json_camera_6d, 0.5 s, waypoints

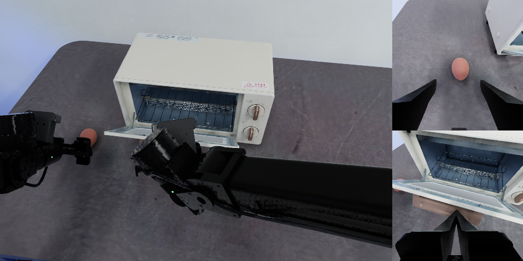R -32 44 579, -12 -20 97, 99 -12 9, 0. L -303 31 680, 10 -15 98, 99 11 -9, 76. Camera 611, 0 -64 -77
{"right": {"position": [-0.032, 0.044, 0.579], "rotation": [-0.100, -0.971, -0.217, 0.988, -0.122, 0.092], "gripper": 0.000}, "left": {"position": [-0.303, 0.031, 0.680], "rotation": [0.095, -0.983, -0.160, 0.990, 0.110, -0.088], "gripper": 0.076}}

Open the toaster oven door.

{"right": {"position": [-0.031, 0.097, 0.607], "rotation": [-0.073, -0.910, -0.408, 0.991, -0.111, 0.068], "gripper": 0.000}, "left": {"position": [-0.303, 0.032, 0.681], "rotation": [0.095, -0.983, -0.160, 0.990, 0.110, -0.087], "gripper": 0.077}}
